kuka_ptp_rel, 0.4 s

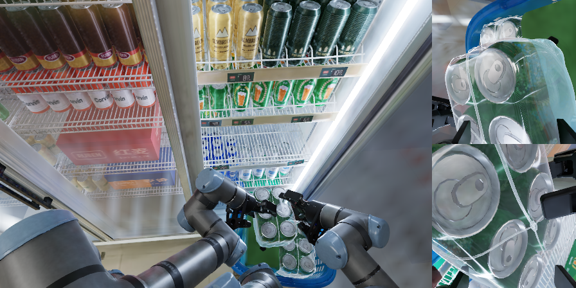R joints 30 -112 140 -105 -44 151, 402 -261 83, 54 49 -68, 37 59 72, 88. L joints 43 -82 128 -166 -121 138, 359 -181 71, -8 -67 -74, 21 71 -67, 88. Camera 73 2 890, 60 0 -80, -1 -100 0

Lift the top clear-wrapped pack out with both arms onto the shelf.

R: PTP_REL {A1 2.43, A2 1.00, A3 -1.29, A4 -4.23, A5 -0.28, A6 5.55}
L: PTP_REL {A1 1.21, A2 0.39, A3 -2.47, A4 2.48, A5 -0.48, A6 0.50}
L: GRIP(87.4)
